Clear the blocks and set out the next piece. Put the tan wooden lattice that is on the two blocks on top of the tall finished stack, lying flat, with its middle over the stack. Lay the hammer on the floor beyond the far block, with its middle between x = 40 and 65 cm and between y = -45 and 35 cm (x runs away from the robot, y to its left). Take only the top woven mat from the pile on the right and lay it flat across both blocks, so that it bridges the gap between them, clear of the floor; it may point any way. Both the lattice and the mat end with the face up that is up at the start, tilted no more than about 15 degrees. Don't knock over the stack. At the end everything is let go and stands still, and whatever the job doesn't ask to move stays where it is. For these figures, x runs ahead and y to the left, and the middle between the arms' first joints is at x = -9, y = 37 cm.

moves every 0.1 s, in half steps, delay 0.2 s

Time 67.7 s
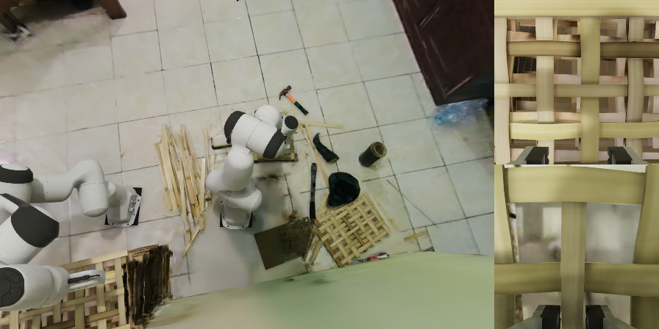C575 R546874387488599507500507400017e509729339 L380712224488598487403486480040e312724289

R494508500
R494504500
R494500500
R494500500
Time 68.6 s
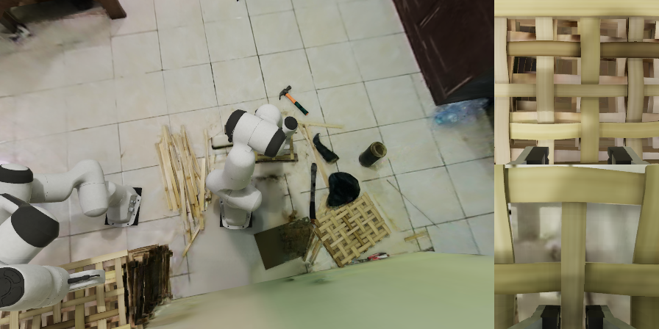C575 R546877387487599507501507400017e510730341 L380712224488598487403486480040e312724289

hold
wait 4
R498498499500502500517
R498498499500502500517
R498498499500500500516
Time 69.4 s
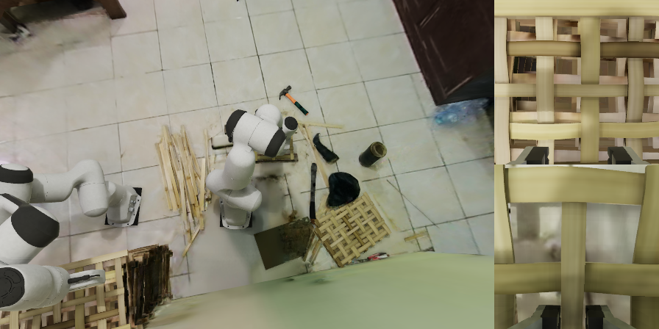C575 R546877387487599507501507400017e511730341 L380712224488598487403485480040e312724289

hold
hold
hold
hold
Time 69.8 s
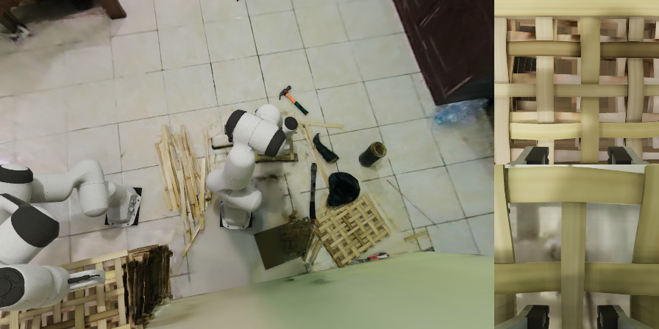C575 R545877387487599507501507400033e510730341 L380712224488598487403485480040e312724289

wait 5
R501482498
R503468497
R510434497
R515404495
R519380507
R513366520
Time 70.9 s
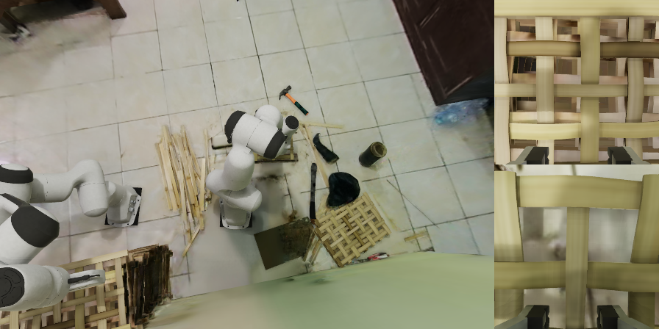C575 R547872387486599507502507400033e508728336 L380712224488598487403485480040e312724289

R509370532
R511378539
R512406535
R514430529
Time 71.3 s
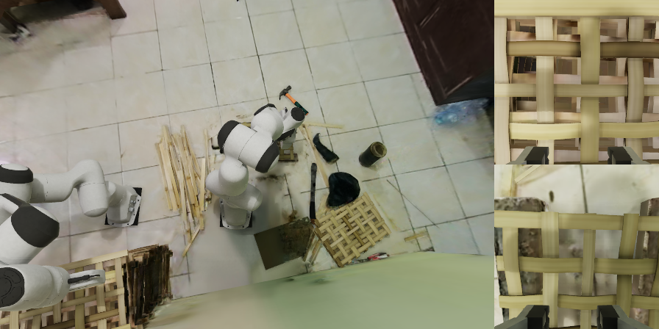C575 R549853391485599508502508400033e503722325 L380712224488598487403486480040e312724289

R510462517
R510484508495504496500
R506496502494504498500
R504500500494502498500
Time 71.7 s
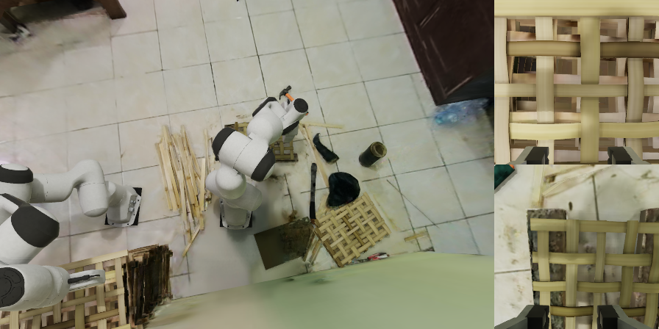C575 R551844395485598509502509400033e500720319 L380712224488598487403486480040e312724289

R504500500495502496500
R506500502495502496500
R505500504
R503500503
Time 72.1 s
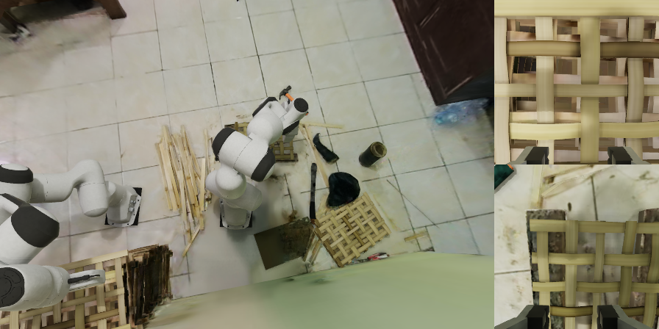C575 R551844394486599508501508400033e500720319 L380712224488598487403485480040e312724289

R503500503
hold
hold
hold
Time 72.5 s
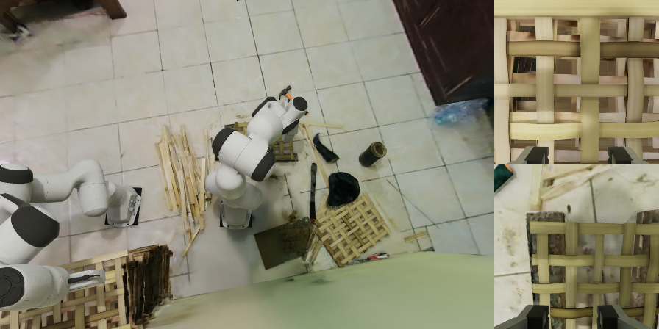C575 R551844395487599507501507400033e500720319 L380712224488598487403486480040e312724289

hold
hold
hold
hold
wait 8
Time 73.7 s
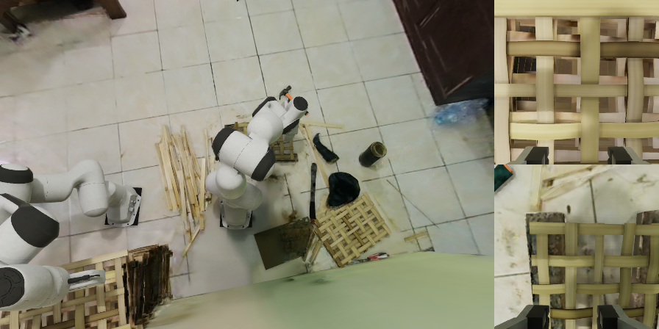C575 R551844395487599507501507400033e500720319 L380712224488598487403486480040e312724289

hold
hold
hold
hold
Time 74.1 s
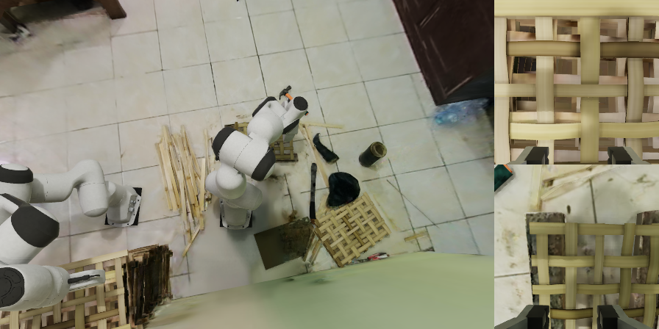C575 R551844395487599507501507400033e500720320 L380712224488598487403486480040e312724289

hold
hold
hold
hold
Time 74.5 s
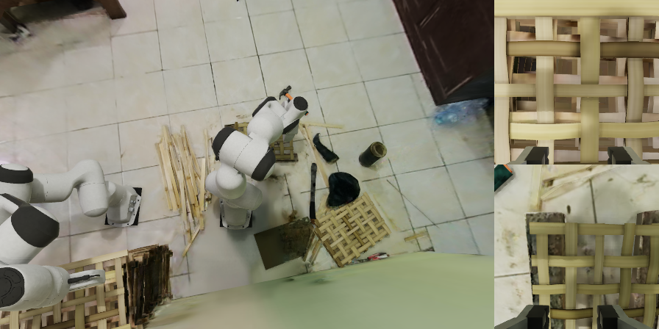C575 R551844395487599507501507400033e500720320 L380712224488598487403486480040e312724289

done
